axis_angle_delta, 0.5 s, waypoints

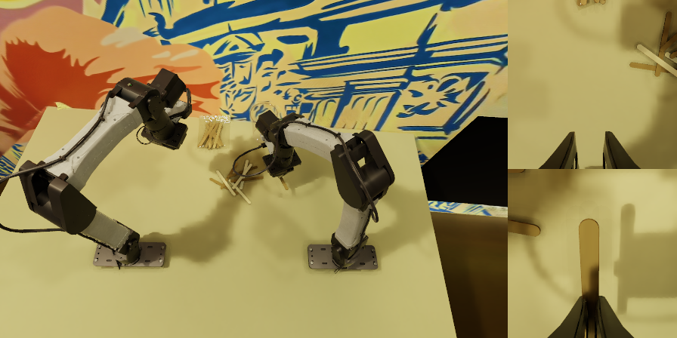R 254 -130 60, -2 -2 -100, 40 -92 1, 8. L 263 178 214, 18 -6 -98, -34 -94 -1, 19. Camera -192 -32 925, 47 -2 -88, 1 -100 2

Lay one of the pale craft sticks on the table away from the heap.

right position: -1.4 -9.3 0.0; rotation: 0.08 -0.16 -0.98 13.4; gripper: 0.6
left position: -0.1 -6.7 -4.6; rotation: 0.31 0.70 -0.65 8.0; gripper: 1.9
